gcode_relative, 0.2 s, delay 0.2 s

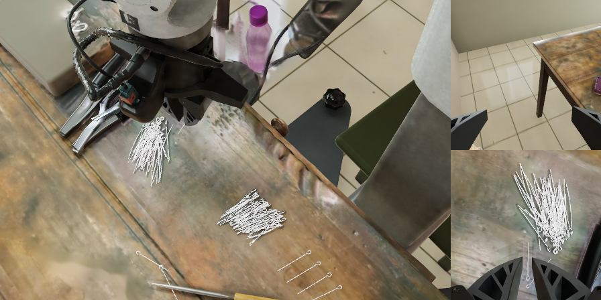R 181 -226 30, 0 0 -100, 35 -94 0, 10. L 254 423 289, 76 -30 -58, -37 -93 -1, 90. Camera 356 36 538, -30 -34 -89, -75 66 0

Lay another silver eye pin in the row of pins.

T1 G91 G1 X0.2 Y0.0 Z-6.6 A-0.5 B-0.3 C0.4 S9.5
